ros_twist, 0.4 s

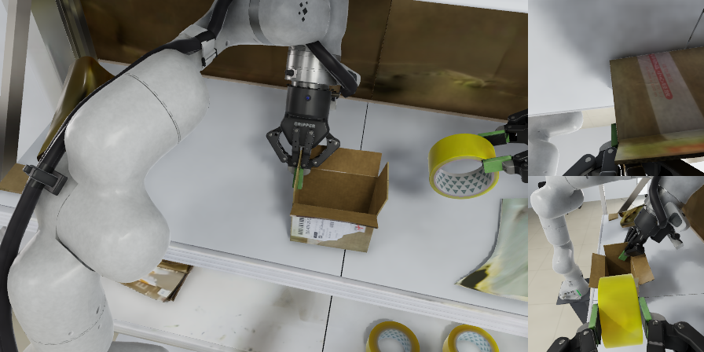R 296 -249 663, 0 92 -40, 100 0 0, 47. L 324 20 520, -58 2 -82, -3 -100 0, 4. Camera -235 -14 1143, 67 11 -74, 16 -99 0

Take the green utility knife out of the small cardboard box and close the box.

right_twist: {linear: {x: 0.000, y: 0.000, z: 0.000}, angular: {x: 0.00, y: 0.00, z: 0.00}}
right_gripper: {position: 0.007}
left_twist: {linear: {x: 0.006, y: 0.029, z: 0.044}, angular: {x: 0.00, y: -0.35, z: 0.09}}
left_gripper: {position: 0.000}
